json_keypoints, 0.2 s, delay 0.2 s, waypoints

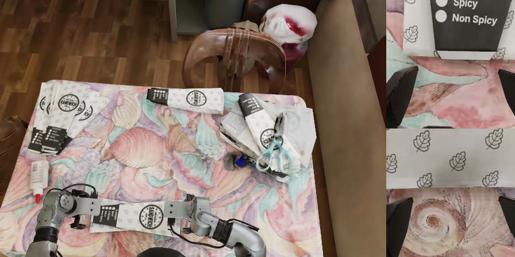R 256 -10 17, 0 26 -97, 100 -1 0, 82. L 240 318 21, 1 -20 -98, -100 -4 0, 82. Camera 71 -39 1061, 44 3 -90, 8 -100 1
{"right": {"points": [256.5, -41.4, 132.7, 205.4, -9.8, 17.1, 307.2, -10.4, 16.7]}, "left": {"points": [238.4, 342.1, 138.9, 188.8, 315.5, 21.4, 290.5, 320.0, 21.5]}}

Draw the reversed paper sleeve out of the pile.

{"right": {"points": [254.7, -40.9, 126.1, 201.8, -11.3, 10.7, 303.5, -10.6, 9.1]}, "left": {"points": [236.7, 342.4, 131.0, 185.5, 314.8, 14.4, 287.2, 319.6, 13.1]}}
